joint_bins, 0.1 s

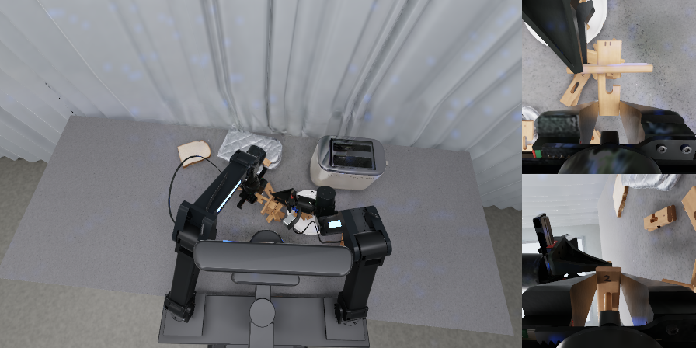R joints 10 120 42 55 -58 -110, 373 -33 147, 31 92 -22, -10 -19 -98, 27. L joints -25 127 103 -66 13 -83, 371 33 141, -12 -21 -97, -85 53 -1, 27. Camera 73 25 1054, 39 0 -92, 3 -100 1

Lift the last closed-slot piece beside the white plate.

128 128 128 128 128 128 47 127 128 129 128 128 127 45
